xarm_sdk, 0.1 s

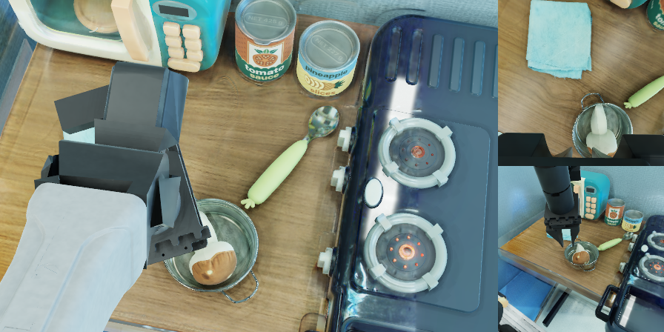R 261 2 73, 31 6 -95, 46 -88 9, 26. Camera 71 -110 756, 39 8 -92, 20 -98 0
arm.set_servo_cartesian([261.2, 2.5, 73.1, 174.6, -17.4, 29.2])
arm.set_gripper_position(294)

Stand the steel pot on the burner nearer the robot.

arm.set_servo_cartesian([263.1, 11.6, 87.2, 171.6, -17.5, 28.5])
arm.set_gripper_position(314)
